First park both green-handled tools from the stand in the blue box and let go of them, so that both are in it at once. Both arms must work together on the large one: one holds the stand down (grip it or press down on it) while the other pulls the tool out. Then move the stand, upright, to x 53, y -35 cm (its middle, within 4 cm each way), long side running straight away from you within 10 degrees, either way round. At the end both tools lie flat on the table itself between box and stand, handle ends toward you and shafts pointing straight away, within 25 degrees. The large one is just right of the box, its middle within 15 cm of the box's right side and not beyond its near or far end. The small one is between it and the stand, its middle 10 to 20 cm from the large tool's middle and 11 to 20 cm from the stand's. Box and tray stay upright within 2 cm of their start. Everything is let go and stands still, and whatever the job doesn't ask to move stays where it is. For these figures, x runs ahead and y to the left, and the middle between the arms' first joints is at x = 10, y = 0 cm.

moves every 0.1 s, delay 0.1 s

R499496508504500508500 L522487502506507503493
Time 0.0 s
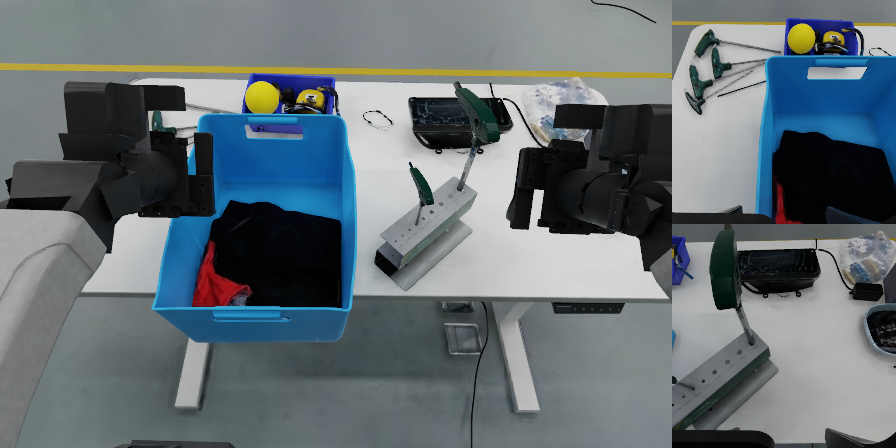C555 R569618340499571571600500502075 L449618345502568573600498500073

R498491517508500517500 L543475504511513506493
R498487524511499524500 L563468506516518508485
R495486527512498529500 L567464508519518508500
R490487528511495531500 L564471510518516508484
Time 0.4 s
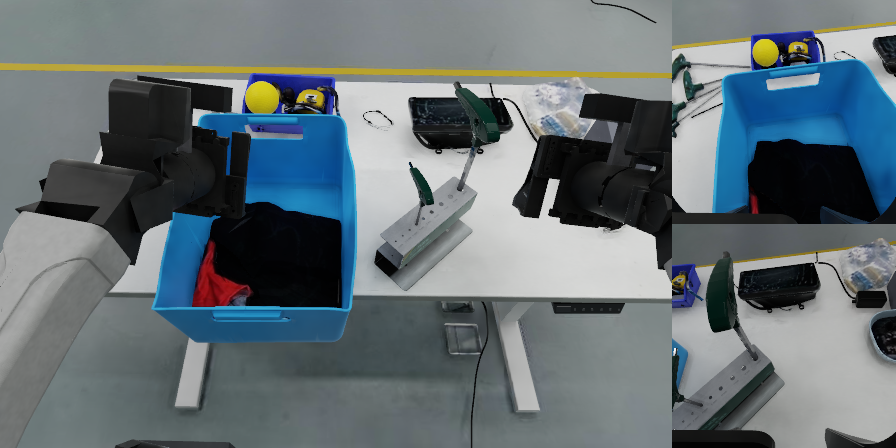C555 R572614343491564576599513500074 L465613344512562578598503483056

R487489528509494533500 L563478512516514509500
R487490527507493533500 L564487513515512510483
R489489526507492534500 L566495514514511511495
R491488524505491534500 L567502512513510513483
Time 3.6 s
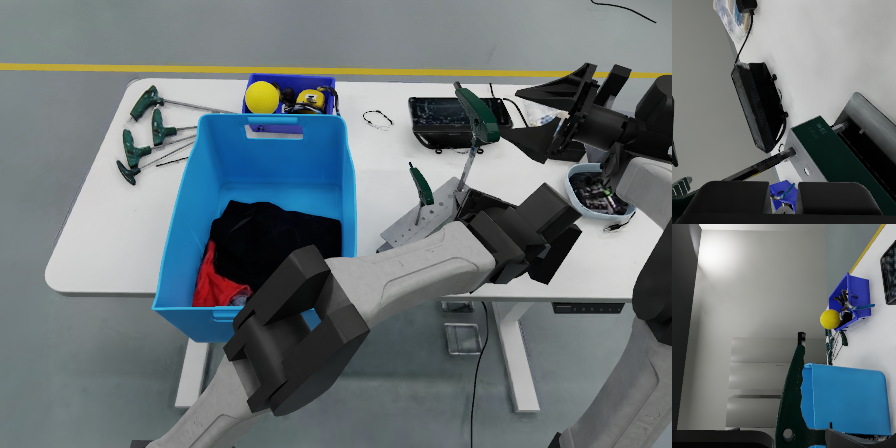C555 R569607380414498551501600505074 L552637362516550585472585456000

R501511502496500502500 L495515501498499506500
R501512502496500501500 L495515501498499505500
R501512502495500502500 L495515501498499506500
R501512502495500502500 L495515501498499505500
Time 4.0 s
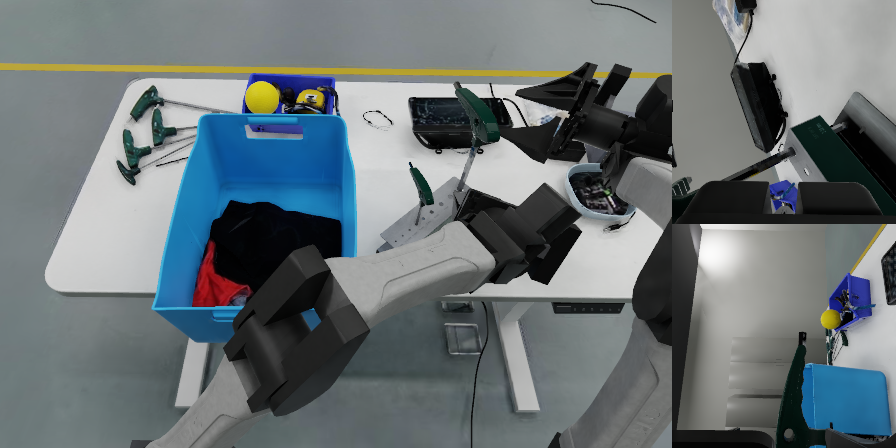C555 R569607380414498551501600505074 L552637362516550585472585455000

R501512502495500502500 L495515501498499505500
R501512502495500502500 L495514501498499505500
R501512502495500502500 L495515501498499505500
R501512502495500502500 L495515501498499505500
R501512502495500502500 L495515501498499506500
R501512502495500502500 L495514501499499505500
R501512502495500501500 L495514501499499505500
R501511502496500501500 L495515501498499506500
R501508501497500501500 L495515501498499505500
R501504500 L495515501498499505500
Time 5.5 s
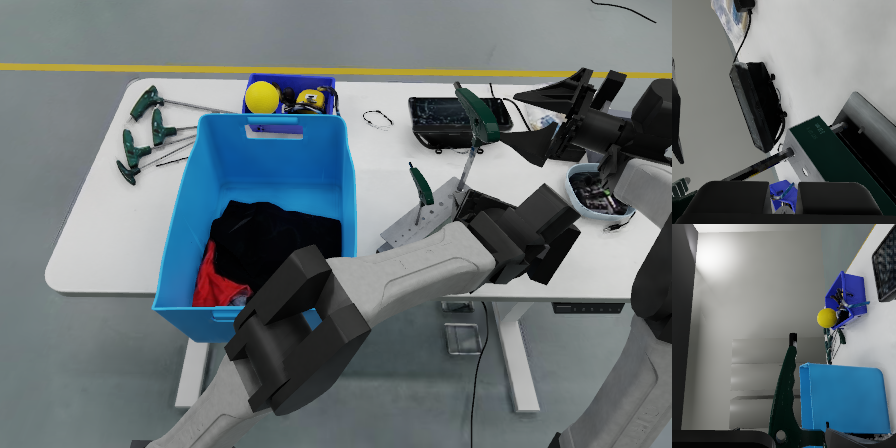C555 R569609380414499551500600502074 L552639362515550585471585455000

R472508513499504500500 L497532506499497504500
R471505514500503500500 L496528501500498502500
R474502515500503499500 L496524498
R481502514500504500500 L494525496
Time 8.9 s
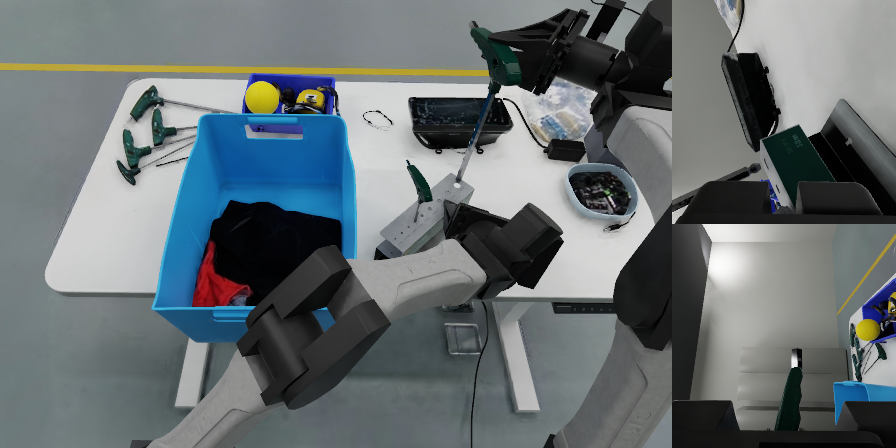C555 R556583388417496556498600505022 L551647365512544589475588460000

R499470484507498500490 L494529491492502507500
R499470483508498500490 L494530491492502507500
R498469483508497500490 L494529491492502507500
R498470483508497499490 L494529491492502507500
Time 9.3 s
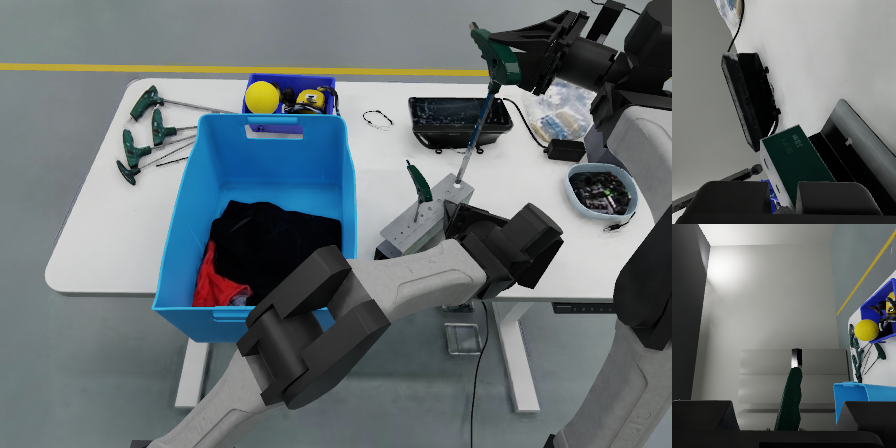C555 R556584388418496556498600503022 L551647365512544589475588460000

R498470483508497499490 L494529491492502507500
R498470482508497499490 L494529491492502507500
R498469482509497499490 L494529491492502507500
R498469482509497499490 L494529491492502507500
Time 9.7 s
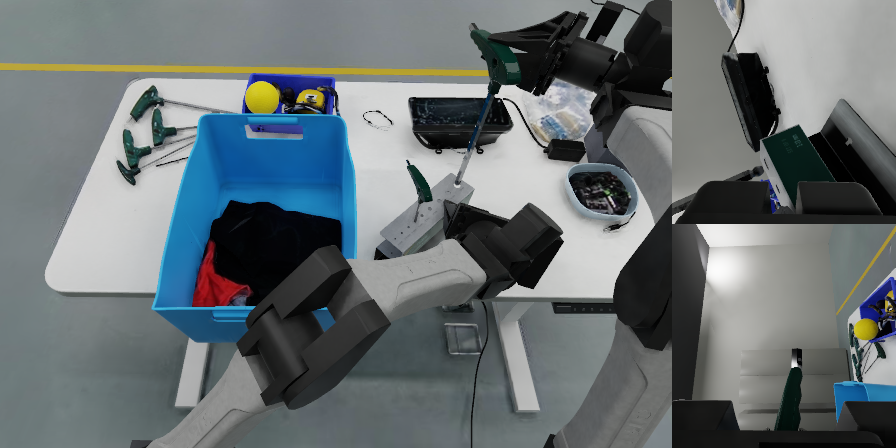C555 R556584388418497556498600502022 L551647365512544589475588460000

R498469482509497499490 L495530491492502507500
R498469482509497499490 L494529491492502507500
R498469482509497499490 L494529491492502507500
R498469482509497499490 L494530491492502507500
R498469483509497499490 L494529491492502507500
R498472484509497499490 L494529491492502507500
R499478488508498499490 L494529491492502507500
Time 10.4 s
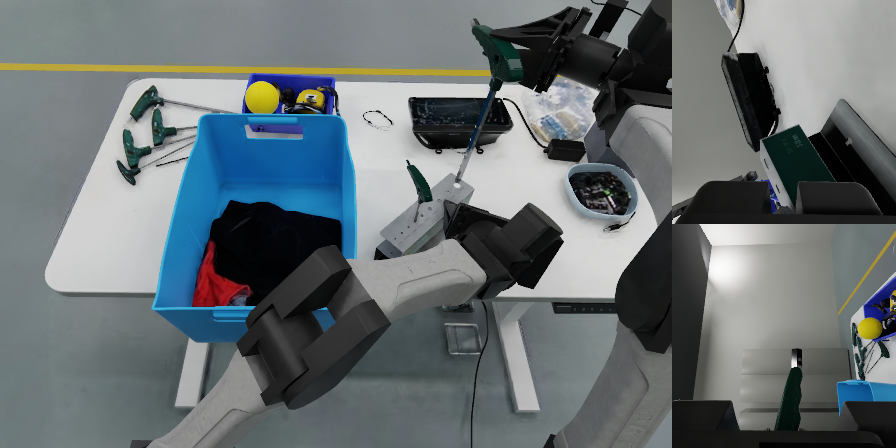C555 R556581386417495556497600504022 L551647365512544589475588460000

R500486493505499499490 L494529491492502507500
R501492496503499499490 L494529491492502507500
R501493496 L494529491492502507500
R501493496 L494529491492502507500
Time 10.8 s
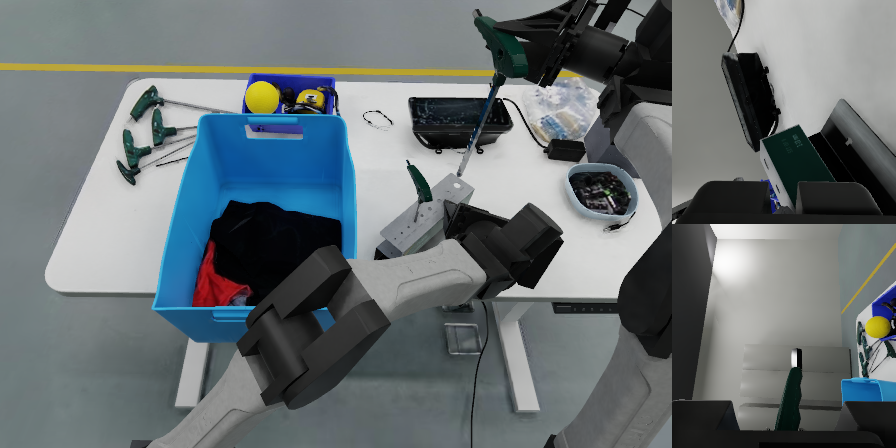C555 R555578385416494554498600508022 L551647365512544589475588460000

R501493497 L495529491492502507500
R498490494506500498490 L498506490493501508500
R495486491508500496490 L501482490494500509500
R490484489511500494490 L503460481496501508500
R486484487514500493490 L505440475500501502500
R486488489513500493490 L494431471499503496500
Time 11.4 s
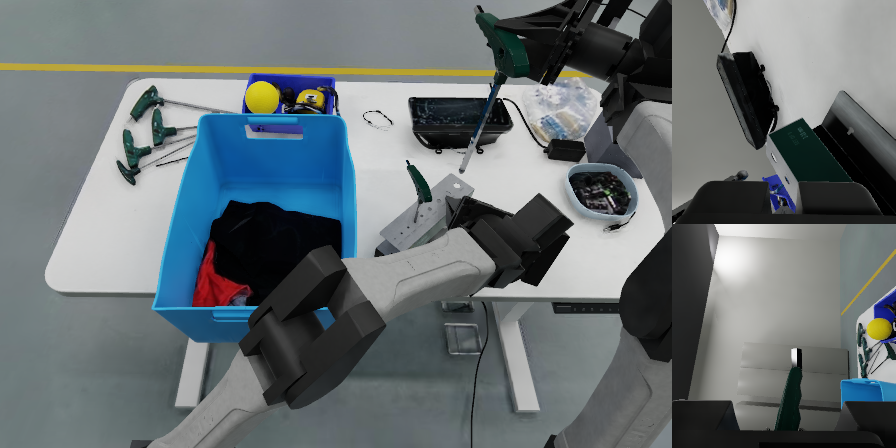C555 R555576384416494554499599511022 L550644364509549587470584456000

R484493491511500494490 L481419472497504490500
R481500493511499493490 L458415480495501484500
R480504495510500493490 L441422487492499481500
R477506495512500492490 L428445491489496483500
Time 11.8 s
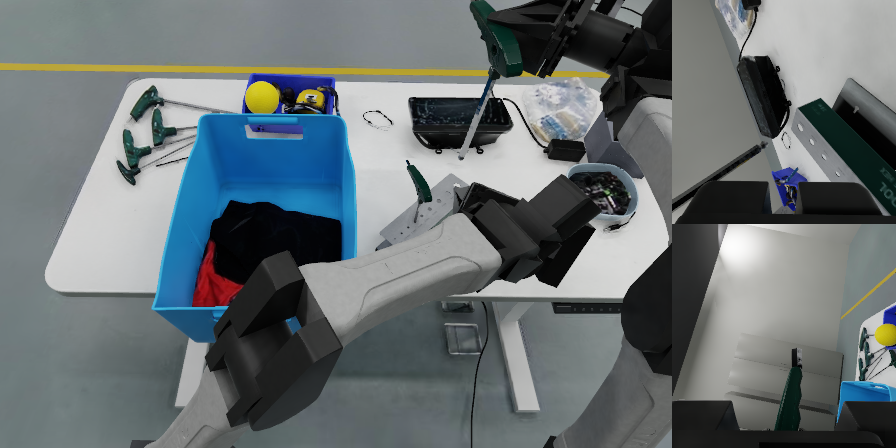C555 R550572380415492552505597523022 L549627355515552584470583454000

R475506493512500491490 L425469492487495486500
R473506492514499490490 L427489489485495488500
R472506491515499490490 L429497486485495489500
R471508491515499490490 L430496484486494487500
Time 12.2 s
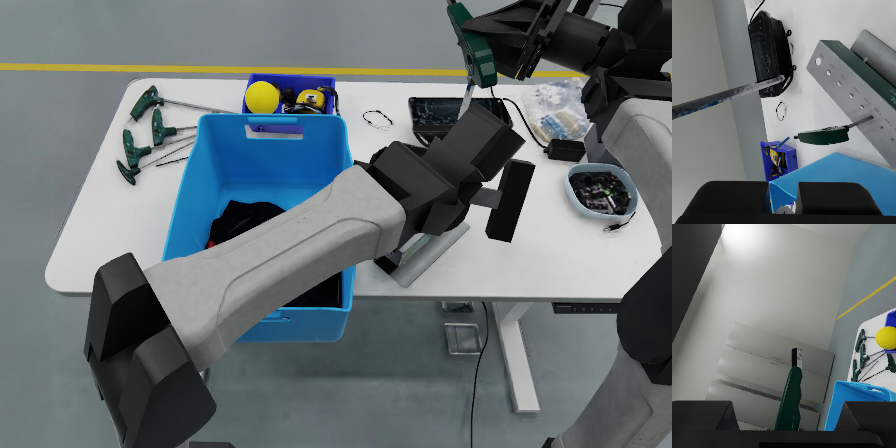C555 R541573377413493549512593534022 L520612354516560579488580442000

R471511492515499489490 L429491484489493486500
R467513490516499488490 L429489483491493485500
R463515488518499486490 L430489483493493485500
R459517485520499484490 L432492483494492485500
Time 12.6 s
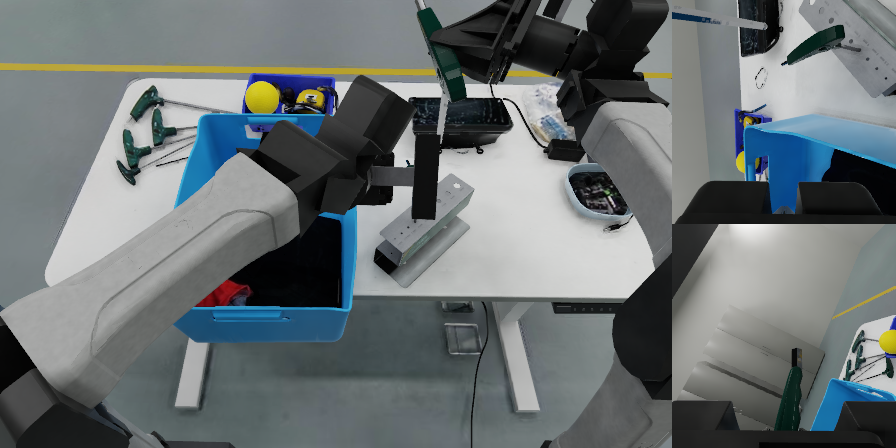C555 R531575373411496545519586546022 L495611352515567572503573432000

R458518483521499483490 L433493483495492485500
R457520481522499481490 L435495483496492485500
R458523479523498480490 L435496483497491486500
R457527475524497476490 L436497482499491487500
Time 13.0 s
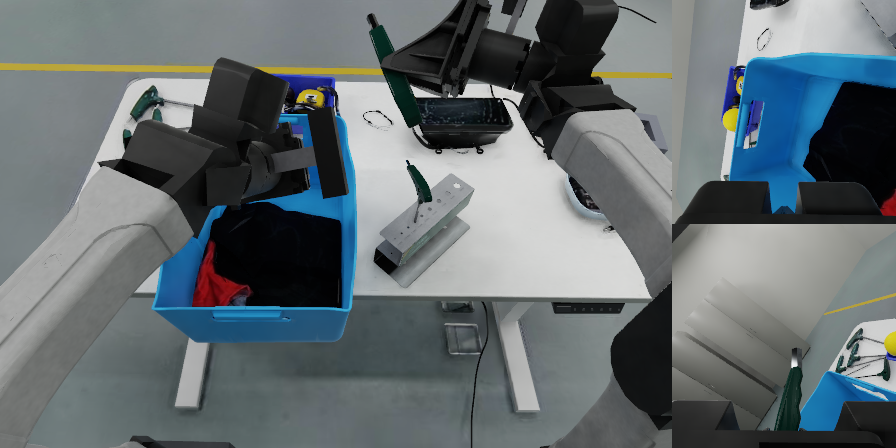C555 R517578367409501541528576559022 L472610349514569570521568429000

R456532472525496474490 L437498481500491488500
R456535467527493471490 L438499480502491490500
R457538464529490469490 L439499480503491490500
R459540462531487467490 L440500480505491491500
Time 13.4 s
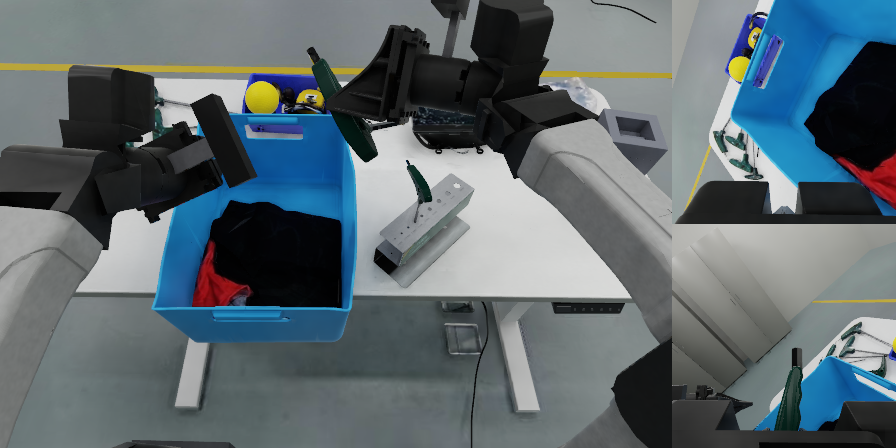C555 R498586354408515535538551577022 L444610343509569572545562435000

R461541461532484466490 L440500480506490492500
R464544462532480465490 L448499482507492494500
R466543463531477465490 L454497486508494495500
R475551473524476466490 L477493495507499498500
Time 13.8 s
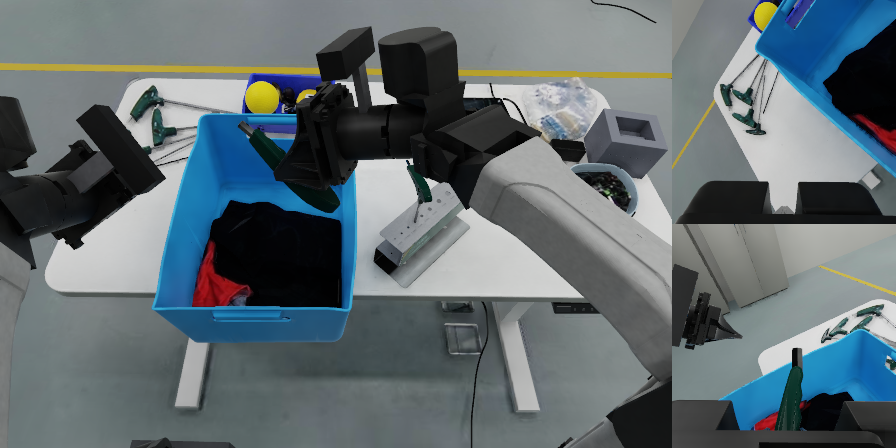C555 R482598337410538522531519593022 L421613335501568573562557446000

R482566483517478465490 L493491501507503500500
R494586495506483465490 L506489506506506502500
R505598501498487466490 L506490506506505502500
R512598506495489469490 L503490505505503503500
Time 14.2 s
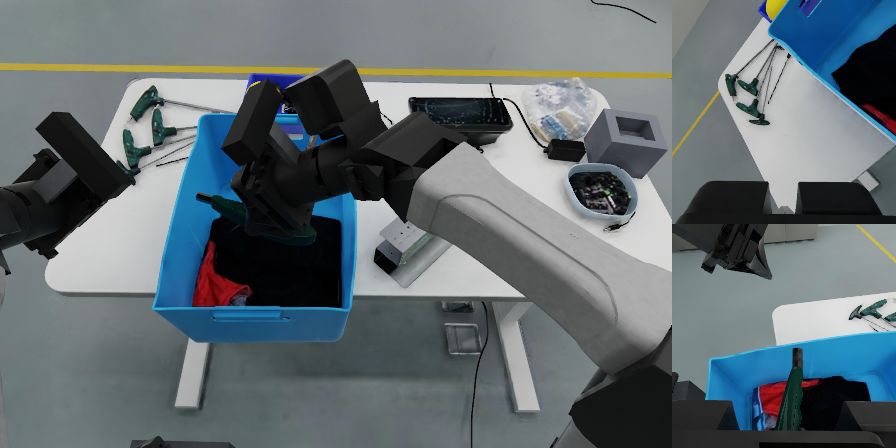C555 R473614328422561509512501599022 L416614333502567575565556449000

R512591506495488473490 L502490505505503503500
R509578505497486478490 L502490504505503503500
R506569506499484482490 L502490504505502503500
R503553505501487489490 L501491504505502503500
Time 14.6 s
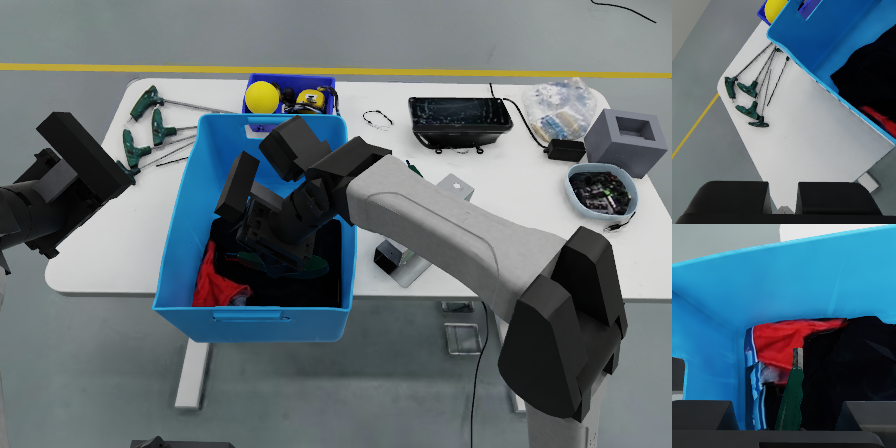C555 R477642328442581495505509599022 L416613334503566575565556448000

R501541505503490494490 L501491504505502503500
R500531504504493498490 L501490504505502503500
R499531504503495499490 L501490504505502503500
R498526504503496499490 L501490504505502503500
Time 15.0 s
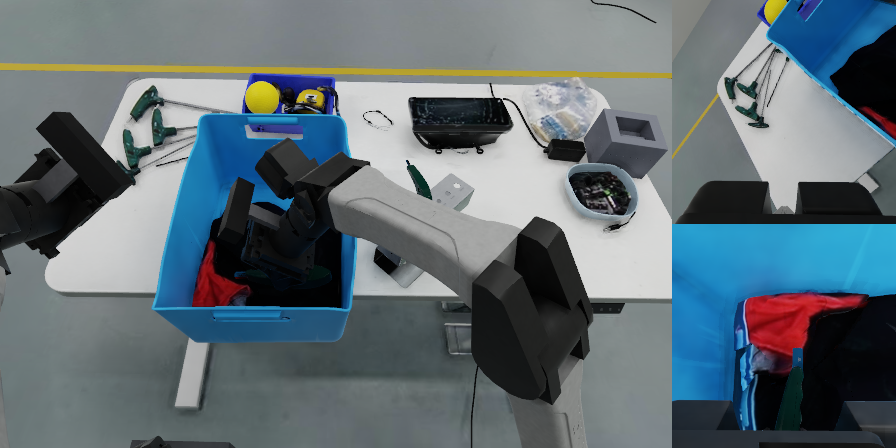C555 R478653329448585491499510600022 L417613334503566575565555448000

R497519505503496500490 L501491504505502504500
R496515506503496500490 L500491504505502504500
R497515504502496499490 L500491503504501503500
R499516503502496499490 L500491503504501503500
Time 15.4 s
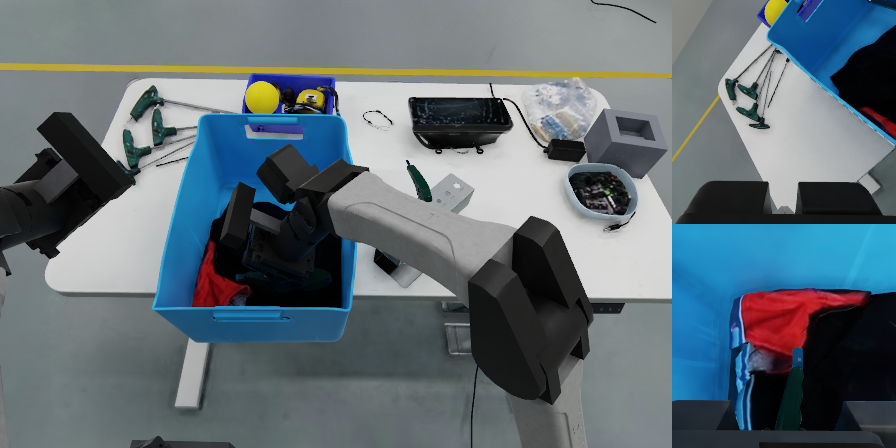C555 R478655329447585492499509600022 L417613334503566575565556448000

R499516502501496499490 L500491503504501503500
R499516502501496499490 L500491503504501503500
R499516502501496498490 L500491503504501503500
R499516502501496498490 L500491503504501503500
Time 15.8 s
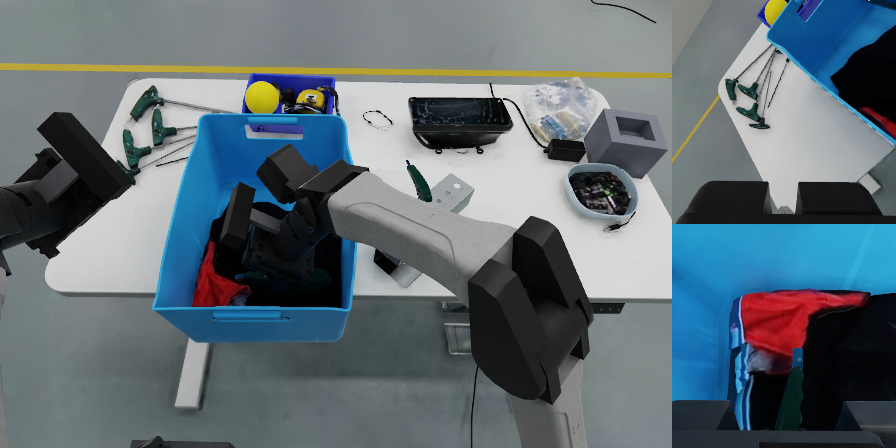C555 R478655329447585492499508600022 L417613334503566575564556448000

R499516502501496499490 L500491503504501503500
R499516502501496499490 L500492503504501503500
R499516502501496498490 L500494502503500502500
R499516501501496498490 L500498501
R499516501501497498490
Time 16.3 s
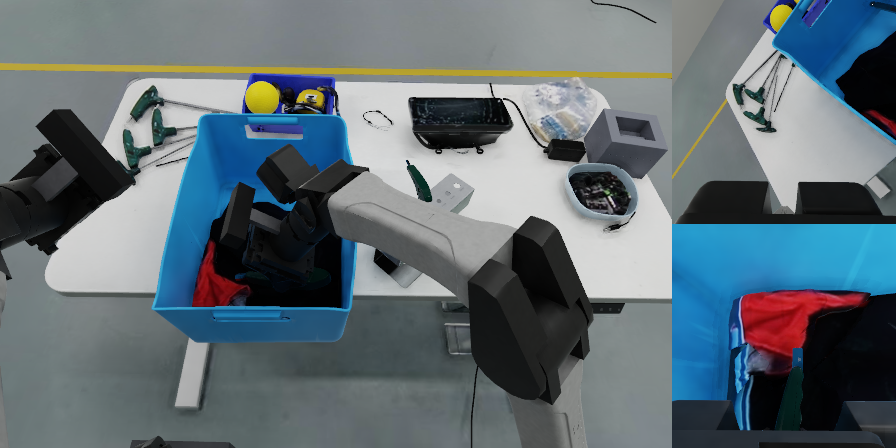C555 R478655329447584492499508600022 L417611335503563578563560450000

R499516502501497498490 L499502500
R499516502501497498490 L499502499
R499516501501496499490 L499502499
R499516501501496499490 L499502499
R499516501501497499490 L499502499
R499515501501496498490 L499502499
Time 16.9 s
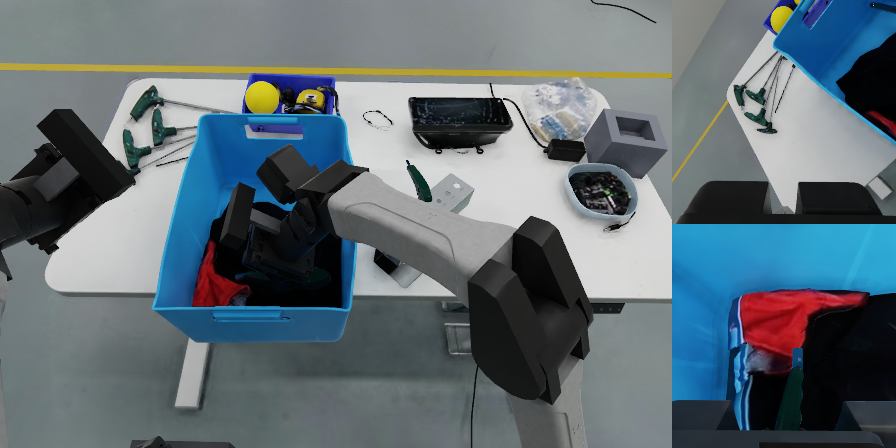C555 R478655329447585492499508600022 L417611335503563578562560450000

R499515501501496498490 L499502499
R499514501501496499490
R499514501501496499490
R499514501501496498490
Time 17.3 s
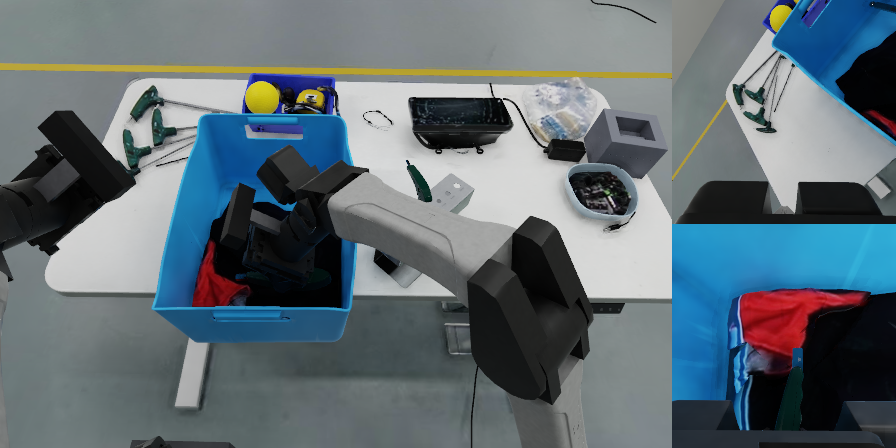C555 R478655329447585492499508600022 L417611335502563578562560450000

R499514501501496498490
R499517501501497498490
R499520501501497499490
R499520501501496499522
R499519501500496498522
R499516501501496498521
R500516500500497498500
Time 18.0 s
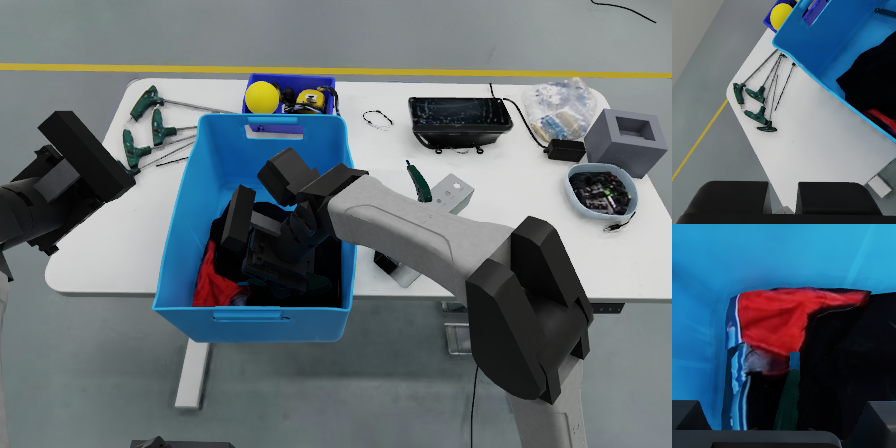C555 R478656330447584493498507600043 L417611335502563578562560450000

R500516500500497498500
R501517499499497498500
R501517498499497497500
R502516498499497497500
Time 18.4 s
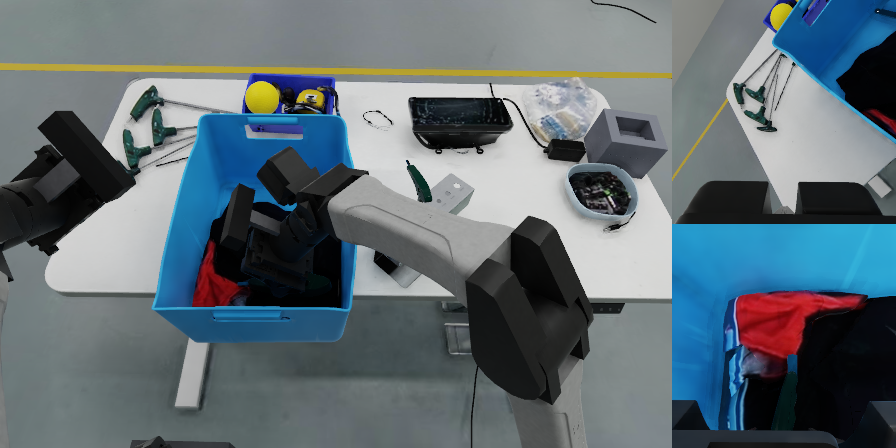C555 R477656330446584494498506600044 L417611335502563578562560450000

R502515498499497497500
R502503498499497497500
R502490498499497497500
R501467502501498502500
